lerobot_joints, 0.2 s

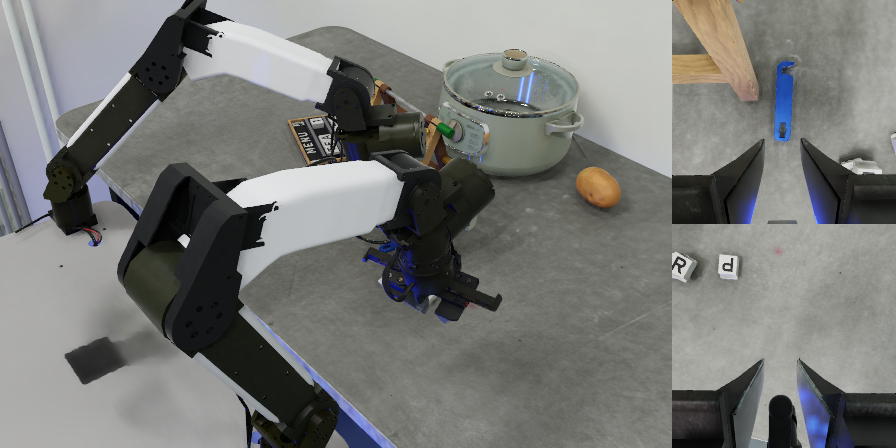R joints 2 62 47 -54 -4 -15, 236 -282 100, 32 9 -94, 29 -96 1, 25. L joints -50 133 115 -60 -12 -43, 346 -66 48, 25 -3 -97, -11 -99 0, 27. Camera -263 -715 736, 49 62 -61, 78 -62 0
{"right_j1.pos": 2.2, "right_j2.pos": 62.4, "right_j3.pos": 47.0, "right_j4.pos": -53.6, "right_j5.pos": -4.1, "right_j6.pos": -14.9, "right_grip.pos": 28, "left_j1.pos": -50.1, "left_j2.pos": 132.9, "left_j3.pos": 115.3, "left_j4.pos": -60.1, "left_j5.pos": -11.7, "left_j6.pos": -42.7, "left_grip.pos": 31}

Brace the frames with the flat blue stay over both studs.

{"right_j1.pos": 2.1, "right_j2.pos": 62.4, "right_j3.pos": 47.0, "right_j4.pos": -53.5, "right_j5.pos": -4.4, "right_j6.pos": -15.0, "right_grip.pos": 28, "left_j1.pos": -50.3, "left_j2.pos": 132.2, "left_j3.pos": 112.3, "left_j4.pos": -56.3, "left_j5.pos": -13.0, "left_j6.pos": -41.2, "left_grip.pos": 32}
